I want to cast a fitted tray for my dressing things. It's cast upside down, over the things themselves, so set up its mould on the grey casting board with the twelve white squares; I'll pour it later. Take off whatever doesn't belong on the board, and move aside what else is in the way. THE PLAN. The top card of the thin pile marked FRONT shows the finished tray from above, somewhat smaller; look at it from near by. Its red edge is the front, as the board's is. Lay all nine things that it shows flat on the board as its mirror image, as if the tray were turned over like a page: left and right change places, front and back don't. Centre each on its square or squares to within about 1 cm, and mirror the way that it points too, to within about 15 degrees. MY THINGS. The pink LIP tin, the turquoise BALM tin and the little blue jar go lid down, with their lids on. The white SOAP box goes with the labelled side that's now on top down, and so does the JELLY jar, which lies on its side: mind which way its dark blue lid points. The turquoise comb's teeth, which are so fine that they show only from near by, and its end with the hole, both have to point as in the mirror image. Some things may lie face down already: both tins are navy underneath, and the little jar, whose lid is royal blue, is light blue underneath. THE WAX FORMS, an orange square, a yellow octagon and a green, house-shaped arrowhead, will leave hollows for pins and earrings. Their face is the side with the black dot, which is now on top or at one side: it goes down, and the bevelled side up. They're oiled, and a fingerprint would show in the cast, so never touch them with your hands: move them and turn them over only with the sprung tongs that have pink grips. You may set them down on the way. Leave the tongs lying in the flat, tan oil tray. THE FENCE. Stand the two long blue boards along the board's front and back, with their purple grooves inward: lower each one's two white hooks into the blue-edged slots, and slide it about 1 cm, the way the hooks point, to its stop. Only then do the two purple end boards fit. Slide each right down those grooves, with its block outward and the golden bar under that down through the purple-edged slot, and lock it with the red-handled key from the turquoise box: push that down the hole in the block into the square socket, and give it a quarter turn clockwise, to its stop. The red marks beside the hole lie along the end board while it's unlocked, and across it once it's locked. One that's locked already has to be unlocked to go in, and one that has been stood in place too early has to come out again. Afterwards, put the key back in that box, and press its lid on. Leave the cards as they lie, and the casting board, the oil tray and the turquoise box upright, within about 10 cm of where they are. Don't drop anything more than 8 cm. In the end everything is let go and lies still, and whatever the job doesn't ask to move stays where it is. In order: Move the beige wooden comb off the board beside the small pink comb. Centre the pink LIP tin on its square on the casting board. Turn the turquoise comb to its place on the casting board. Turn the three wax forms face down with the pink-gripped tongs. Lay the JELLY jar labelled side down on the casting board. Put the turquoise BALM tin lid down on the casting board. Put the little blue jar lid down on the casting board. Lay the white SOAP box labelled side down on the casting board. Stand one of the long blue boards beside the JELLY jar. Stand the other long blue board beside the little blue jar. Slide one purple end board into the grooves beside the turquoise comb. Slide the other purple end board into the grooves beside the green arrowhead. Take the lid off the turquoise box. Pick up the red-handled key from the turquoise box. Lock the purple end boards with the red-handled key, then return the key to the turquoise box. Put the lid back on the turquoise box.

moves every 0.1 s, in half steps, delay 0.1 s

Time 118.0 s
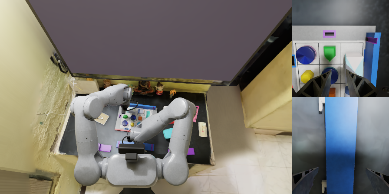C562 R494813320500600500508500600064e550695338 L470793381499600501511499599020e437676331

R501540494e473518509
R502524496
R500510498500500500471
R500504498500500500471
R500502498500500500483
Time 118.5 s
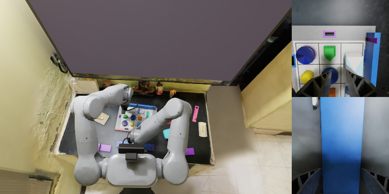C562 R494820320500600500509500600050e546699340 L470793381499600501511499599020e437676331

R500502500500500500489
R500500500500500500489
R500500500500500500489
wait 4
R500476500 L496480483503512490510
R500450500 L492460465508524481509
R491416507503488508490 L483430443514534470505
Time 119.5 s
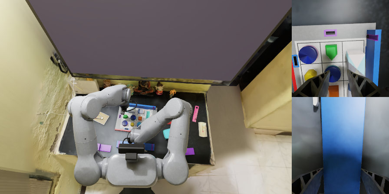C562 R494817319500600500509500600047e547697339 L470791378503600503518497598026e432674327

R486398514506474515490 L479412427515544462500
R474396527511452528490 L474402420515548458500
R465402536513434538490e582434438 L474400418518550456500
R465402536513430542490e581440430 L476398418518550454500
R471402541515428540490 L478398419518550452500
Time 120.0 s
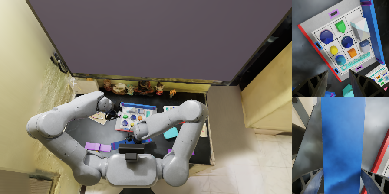C562 R487794323477597501467492594047e562682329 L464769359540591506554471579029e403665302

R471406541515432540490 L478398421520548452500
R470408543515434540490 L478398423520548452500
R469408540515432540490 L493412425520548454500
R466408542515432540490 L507426426520546456500
R467414538513436538490e516534514 L524470453511528473500e454592484
